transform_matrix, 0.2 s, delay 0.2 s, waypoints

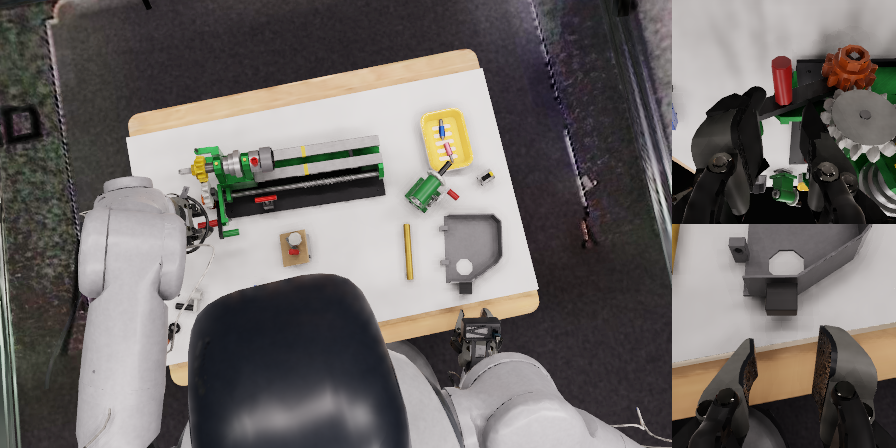R 111 -323 47, 85 -16 -51, -18 -98 0, 37. L 394 174 104, 2 -24 -97, 100 -2 2, 20. Camera 155 -49 1361, 14 -3 -99, -20 -98 0
right matrix: 0.497 -0.184 0.848 0.111 -0.097 -0.983 -0.156 -0.323 0.863 -0.005 -0.506 0.047; gripper: 0.037
left matrix: 0.026 1.000 0.018 0.394 0.970 -0.021 -0.242 0.174 -0.242 0.023 -0.970 0.104; gripper: 0.020

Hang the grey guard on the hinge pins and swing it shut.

right matrix: 0.495 -0.173 0.851 0.121 -0.085 -0.985 -0.151 -0.323 0.865 0.002 -0.503 0.042; gripper: 0.038
left matrix: 0.027 0.999 0.020 0.394 0.972 -0.021 -0.235 0.173 -0.234 0.025 -0.972 0.104
